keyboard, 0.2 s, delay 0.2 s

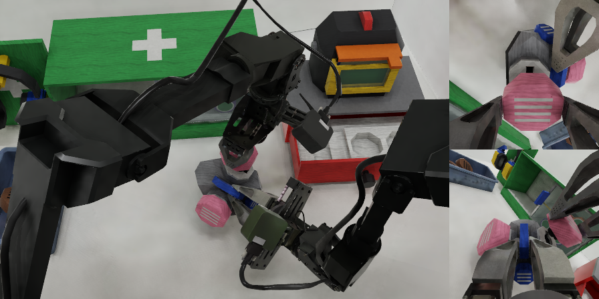R 19 711 384, -68 25 69, 50 -54 68, 12. L 23 663 439, -25 96 -9, -47 -20 -86, 56. Camera 826, 0 83 55, 100 0 0

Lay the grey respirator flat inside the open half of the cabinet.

R> x12 L> d2 f1 s1 x41
